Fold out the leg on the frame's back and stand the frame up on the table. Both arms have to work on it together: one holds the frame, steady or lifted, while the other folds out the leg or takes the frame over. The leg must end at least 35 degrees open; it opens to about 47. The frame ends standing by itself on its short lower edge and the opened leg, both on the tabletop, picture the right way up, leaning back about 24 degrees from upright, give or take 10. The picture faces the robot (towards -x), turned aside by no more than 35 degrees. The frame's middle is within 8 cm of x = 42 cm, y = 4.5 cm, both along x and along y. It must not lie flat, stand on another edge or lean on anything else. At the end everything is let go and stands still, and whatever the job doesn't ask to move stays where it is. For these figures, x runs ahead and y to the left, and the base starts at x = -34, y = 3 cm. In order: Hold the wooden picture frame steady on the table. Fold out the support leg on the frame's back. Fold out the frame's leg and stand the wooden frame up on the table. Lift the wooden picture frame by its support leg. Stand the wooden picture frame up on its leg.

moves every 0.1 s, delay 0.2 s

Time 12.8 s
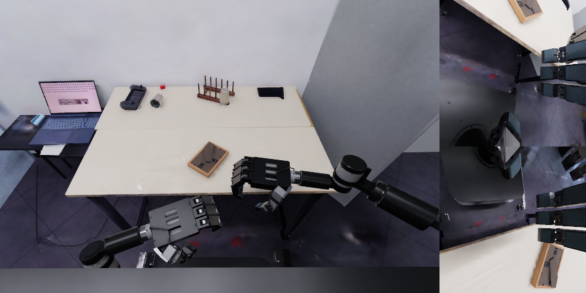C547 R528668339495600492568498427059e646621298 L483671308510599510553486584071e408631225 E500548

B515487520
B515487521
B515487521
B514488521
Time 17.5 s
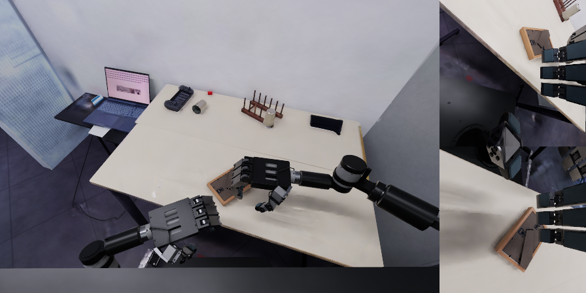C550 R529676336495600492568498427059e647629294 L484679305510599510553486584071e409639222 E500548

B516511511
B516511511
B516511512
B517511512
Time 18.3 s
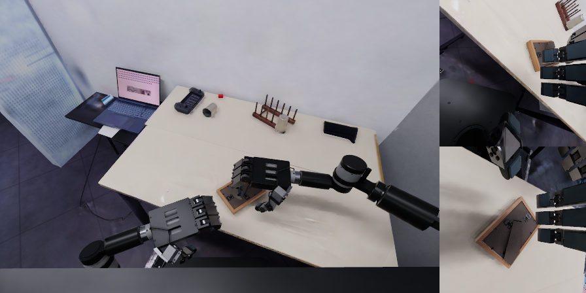C549 R531673336495600492569498427059e649625295 L486675305510599510553486584071e411635221 E500548

B511505517
B509501519
B508500521
B507499522
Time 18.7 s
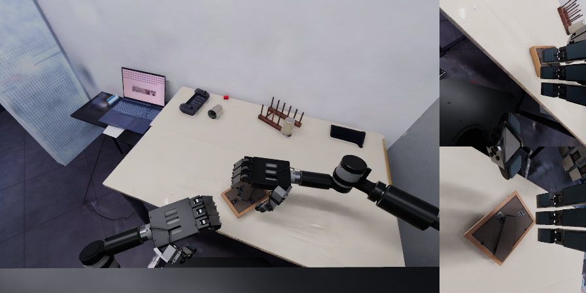C549 R529671340495600492568498427059e648624297 L485674308510599510553486584071e409634226 E500548

B507499522
B507499522
B508499522
B508500523
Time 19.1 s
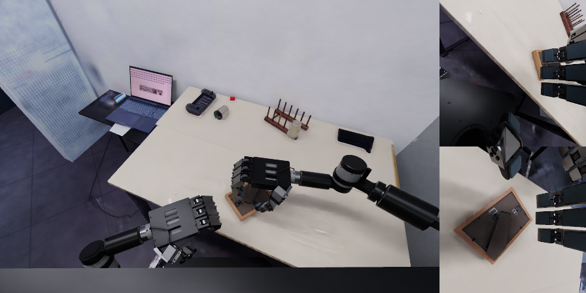C550 R530674342495600492568498427059e649626299 L486676310510599510553486584071e411637227 E500548

B508500523
B508499523
B507499523
B507499522
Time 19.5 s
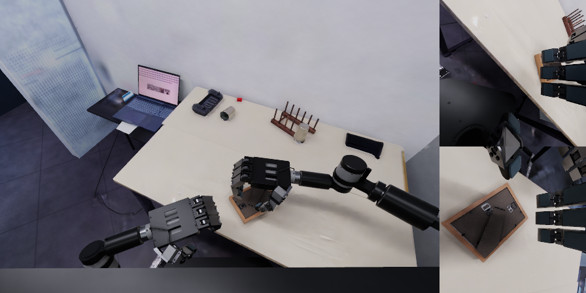C548 R532669340495600492568498427059e651622298 L488672308510599510553486584071e412632226 E500548

B507499522
B508499522
B508499522
B508499523
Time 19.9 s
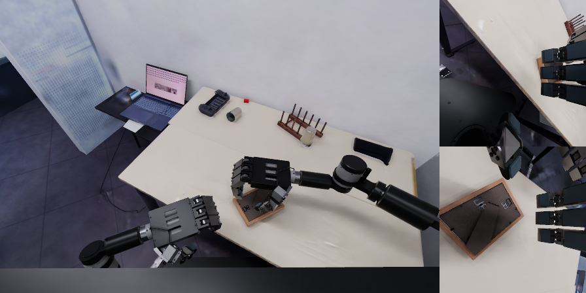C548 R532669340495600492568498427059e651622298 L488672308510599510553486584071e412632226 E500548

B507499523
B507499523
B507499522
B508499522
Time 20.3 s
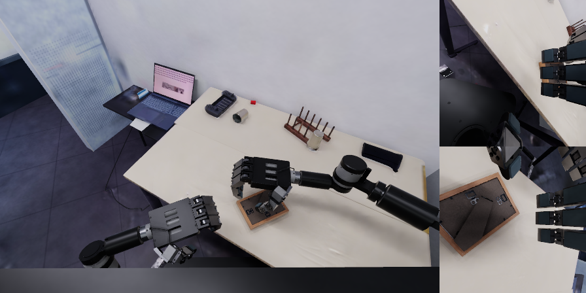C549 R527673333495600492569498427059e646626292 L483676301509599511552486584071e408636218 E500548

B508499522
B508499523
B507499523
B507499523
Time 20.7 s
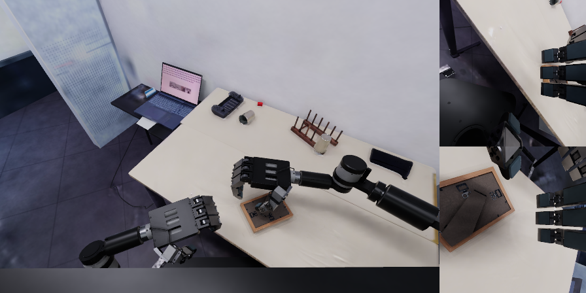C549 R527673333495600492569498427059e646626292 L483676301509599511552486584071e408636218 E500548

B507499523
B508499522
B508499522
B508499522
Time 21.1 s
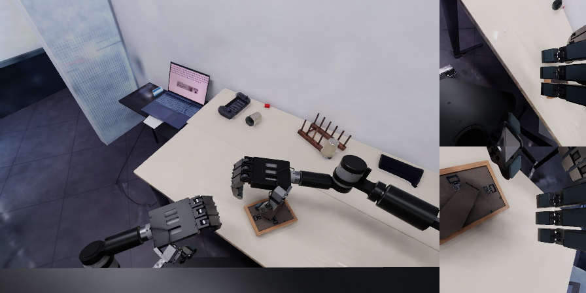C550 R527676335495600492568498427059e646628293 L483679303510599510553486584071e408639220 E500548

B508499522
B507499523
B507499522
B507499522
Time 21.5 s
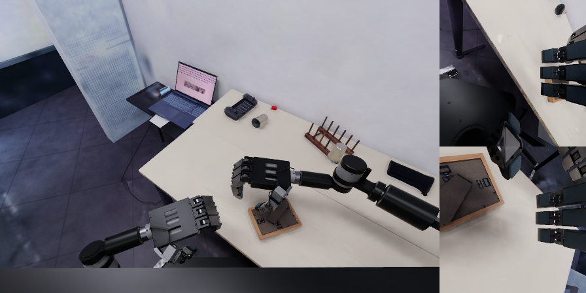C549 R533675339495600492568498426059e651627296 L488677307510599510554486583071e412638225 E500548

B508499523
B508499523
B506500517
B504500511
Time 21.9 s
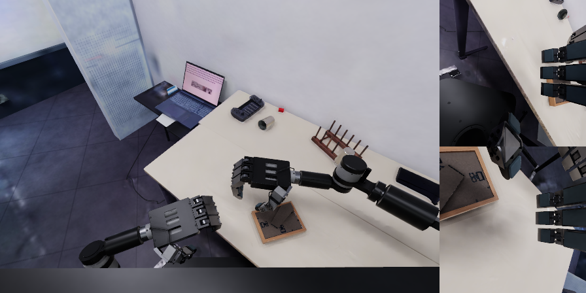C549 R533675339495600492568498426059e651627295 L488677307510599510554486583071e412638225 E500548

B502500506
hold
hold
hold
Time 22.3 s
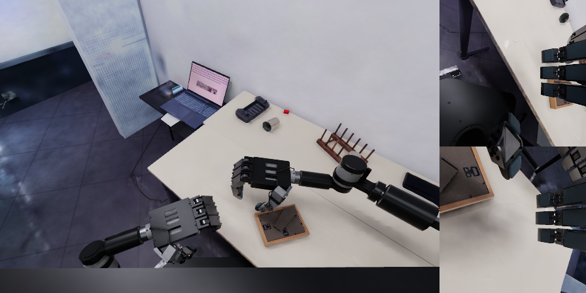C549 R528674335495600492568498427059e646627292 L483677304510599510553486583070e408637221 E500548

hold
R506501500 L506500500
R512501499 L512501499
R514501499 L514501499
R514501499 L514501500
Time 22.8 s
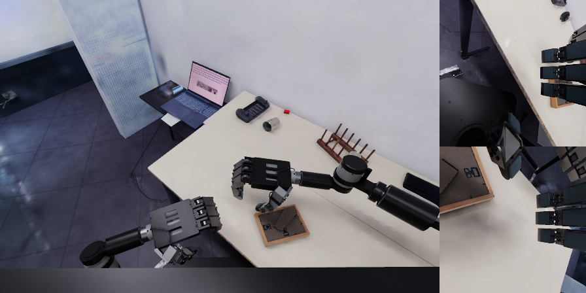C549 R529674334495600492568498427059e647626292 L485678303509599510554487583071e408637221 E500548

R514501499 L514501500
R514501499 L514501499e500500501
R514501500 L514500499499499500500e498501501
R514501500 L514500500
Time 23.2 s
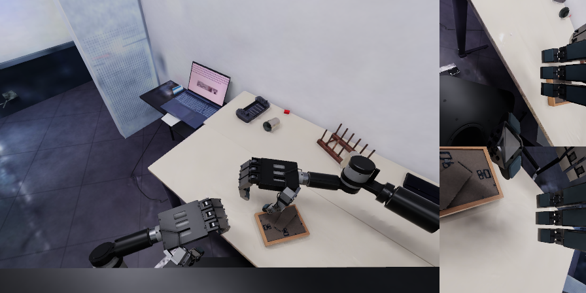C549 R535674334495600492568498427059e651625289 L491678302509599509554487583071e411636222 E500548

R514501499 L513501500
R514501499 L513501499
R514501499 L514501499
R514501499 L514501500e498502504
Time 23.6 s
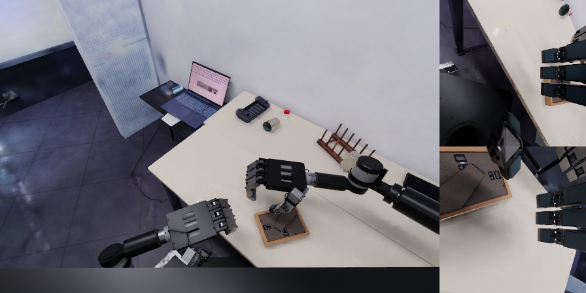C549 R541675334495600492568498427059e654624287 L496679302509599509553488584071e412636222 E500548

R514501499 L514500500e495503505
R514501500 L513501500
R514501500 L513501500
R514501499 L514500499
